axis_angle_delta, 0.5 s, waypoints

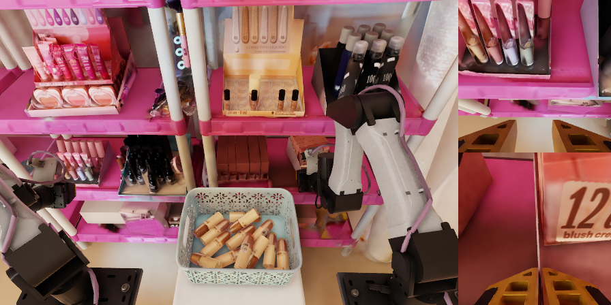R 426 -207 37, 82 22 -53, 23 -97 -4, 3. L 304 504 105, 76 0 -65, 0 -100 0, 26. Camera -168 -4 740, 70 4 -71, 3 -100 -3

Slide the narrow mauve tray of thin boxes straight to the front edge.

right position: -0.3 -0.7 0.1; rotation: -0.03 0.01 -1.00 16.4; gripper: 0.1
left position: 0.0 0.0 0.0; rotation: -0.16 0.09 -0.98 0.6; gripper: 2.6
